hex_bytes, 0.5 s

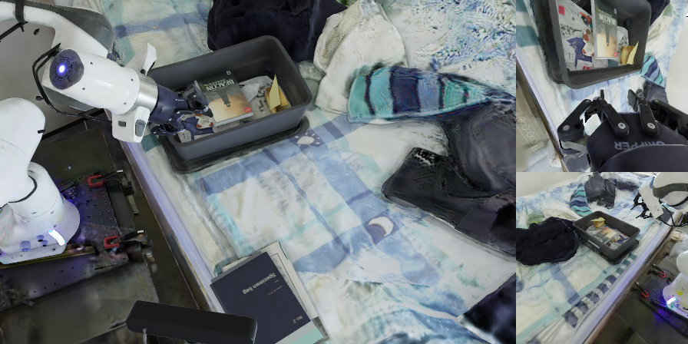R -125 942 666, 56 78 27, 73 -62 29, 50. Camera 1173, 0 87 49, 100 0 0

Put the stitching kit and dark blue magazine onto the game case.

53B7377D874780B7ED610
